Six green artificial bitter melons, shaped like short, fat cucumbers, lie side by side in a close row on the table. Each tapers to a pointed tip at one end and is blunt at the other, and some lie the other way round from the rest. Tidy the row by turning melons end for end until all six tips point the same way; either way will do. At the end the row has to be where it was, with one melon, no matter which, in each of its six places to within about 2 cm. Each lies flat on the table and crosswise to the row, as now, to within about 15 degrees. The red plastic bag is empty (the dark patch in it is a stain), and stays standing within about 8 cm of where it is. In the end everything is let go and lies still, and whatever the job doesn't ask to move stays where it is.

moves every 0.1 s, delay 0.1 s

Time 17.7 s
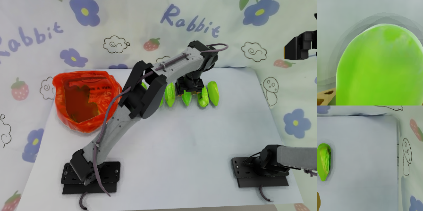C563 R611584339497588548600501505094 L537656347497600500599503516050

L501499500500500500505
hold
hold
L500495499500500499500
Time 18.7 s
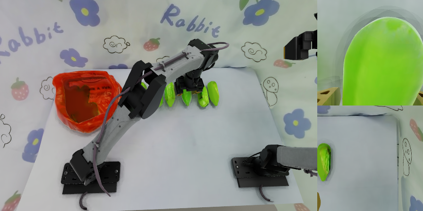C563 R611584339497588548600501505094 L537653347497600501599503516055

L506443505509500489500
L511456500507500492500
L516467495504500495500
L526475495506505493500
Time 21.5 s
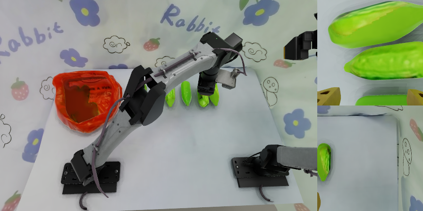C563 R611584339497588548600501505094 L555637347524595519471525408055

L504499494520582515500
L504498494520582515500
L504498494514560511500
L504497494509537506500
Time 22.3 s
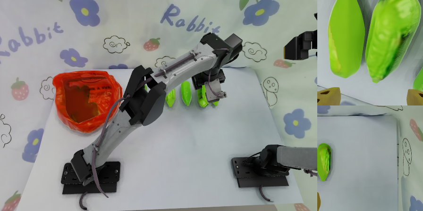C563 R611584339497588548600501505094 L555638348523596517405526481055

L504497494
L503496495
L502491498
L502490499
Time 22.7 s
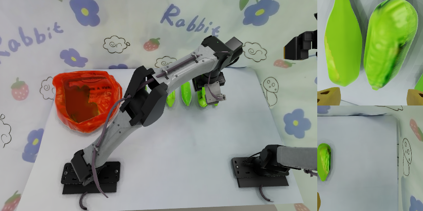C563 R611584339497588548600501505094 L555640346522596516404525484055

L502491500
L502491500
L501492500
L501494500
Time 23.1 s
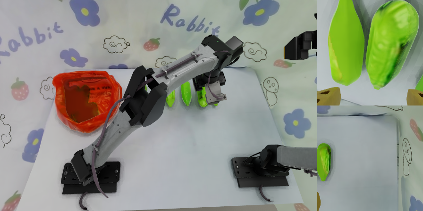C563 R611584339497588548600501505094 L556638346524596516405526484055

L500497500
hold
L500502500
L499502500
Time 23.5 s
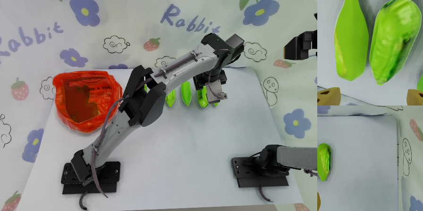C563 R611584339497588548600501505094 L556637346525595516405528485055

L500502500
L500502500
L500502500
L500502500
L500502500
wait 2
L497512500499501501500
L493522500499502502500
L492530499498502504500
L493525499498502504500
L497513502499502502500
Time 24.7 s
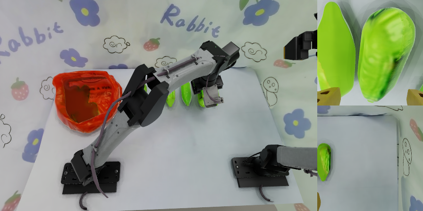C563 R611584339497588548600501505094 L555644345523596514404525484055

L497516502499502503500
L497520502498502503500
L497524502498502504500
L497524502498502504500
L495526502497502504500
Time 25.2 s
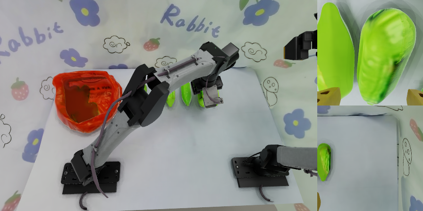C563 R611584339497588548600501505094 L555645345522596514404524484055

L494526502497502505500
L493527502497502505500
L493529502497501505500
L492528502497501505500
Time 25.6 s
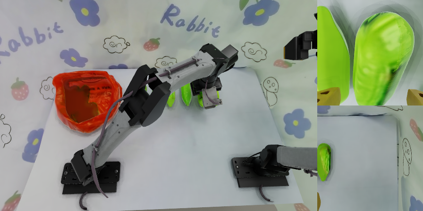C563 R611584339497588548600501505094 L555647345521597513404523485055

L492526502497501505500
L492526501497501505500
L492525501497501505500
L492524501497501505500
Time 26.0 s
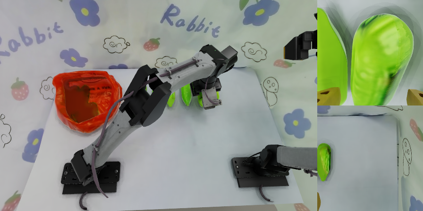C563 R611584339497588548600501505094 L555648345521597513404522485055

L493524501497501505500
L493524501497501505500
L494519501498501504500
L494512501498501503500
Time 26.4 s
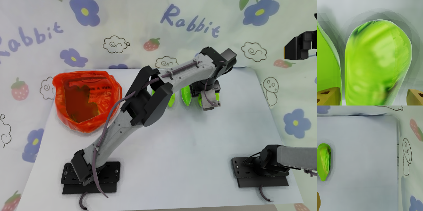C563 R611584339497588548600501505094 L555651345519597511403521485055

L494512501498501503500
L494512502
L495511502
L495510502
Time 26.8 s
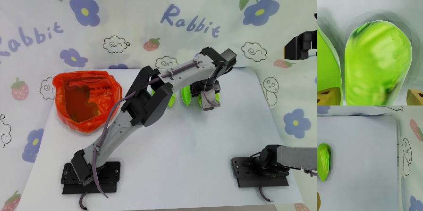C563 R611584339497588548600501505094 L555651345519598511403521487055

L495510502
L495510502
L494509502
L494509502
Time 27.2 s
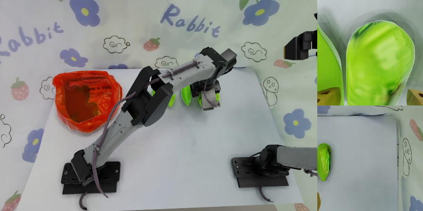C563 R611584339497588548600501505094 L555652345519597511403521487055

L494509502
L494509502
L497502501
L499495500
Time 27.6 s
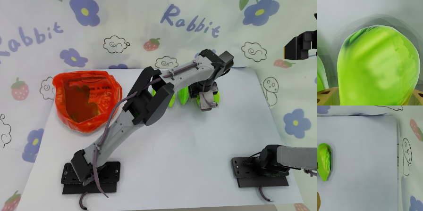C563 R611584339497588548600501505094 L553656345517598509403518486055

L501491500
L502491500
L502491500
L502491500
L502491500
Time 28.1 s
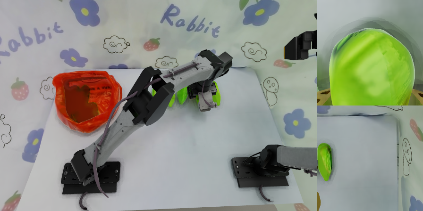C563 R611584339497588548600501505094 L552657345515598508402516485055

L502491500
L503490501
L502491501
L502493501
L502496501
L502499501501499499495
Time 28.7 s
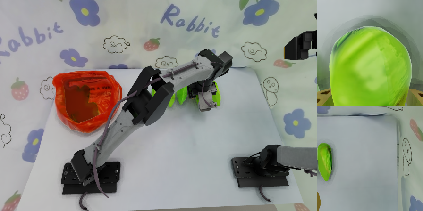C563 R611584339497588548600501505094 L552656345515598509402516485055

L502501501500499499495
L502501501500500499490
L502501501500500499490
L502501501500500499490
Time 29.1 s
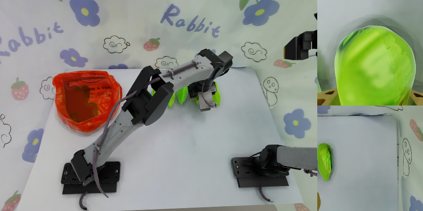C563 R611584339497588548600501505094 L552655345515598509402517485048

L502501501500500499495
L502501501500500499495
L502495501501500498495
L502489500501500498505
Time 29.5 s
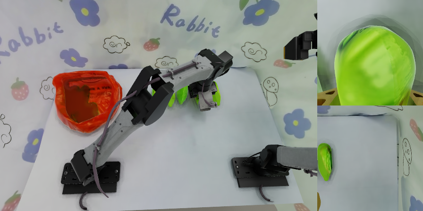C563 R611584339497588548600501505094 L552655345516598509403517486047

L502478500502500497500
L503468501503500495500
L503459502505500494500
L503455502505500493500
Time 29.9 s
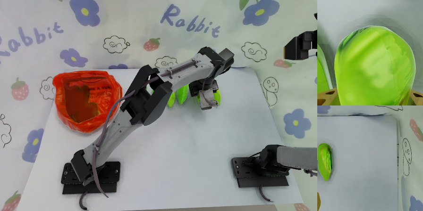C563 R611584339497588548600501505094 L553651346519597512403521486047

L500460505502492493500
L497466509499484493500
L499478507494465491500
L500485507489450488500
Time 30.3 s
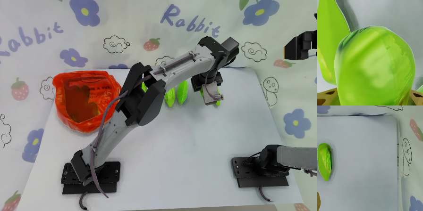C563 R611584339497588548600501505094 L554639347524596516406527479047

L499492505485438486500
L500493505484433485500
L500494504483430485500
L500494505482428484500
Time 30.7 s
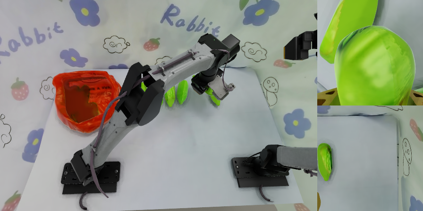C563 R611584339497588548600501505094 L554638347524595518435530430047

L500495505482427484500
L500496504482427484500
L500496504482427484500
L499496504481427484500
